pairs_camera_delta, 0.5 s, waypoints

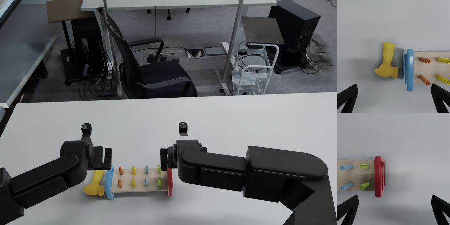R 46 163 838, -2 36 93, 100 -3 3, 99. L -251 167 839, -3 37 93, 100 -4 5, 99. Camera 910, 1 -69 -73

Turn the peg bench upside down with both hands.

R: position x=-3 y=+4 z=-1 rotation rx=-0.4 ry=-0.7 rz=-0.2 grip=+1 | L: position x=+0 y=+0 z=-2 rotation rx=-0.3 ry=+0.1 rz=+0.1 grip=+1
